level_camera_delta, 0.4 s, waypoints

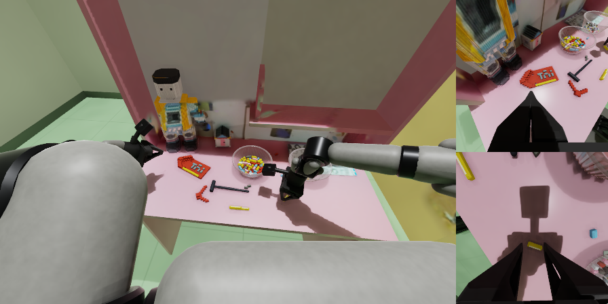R 204 567 339, -14 99 -2, 38 8 92, 36. L -251 458 450, 58 61 53, 67 1 -74, 0. Base. Camera 594, 0 71 70, 100 1 0

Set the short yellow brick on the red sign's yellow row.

R503497503500470510494 L500500500 B500500500
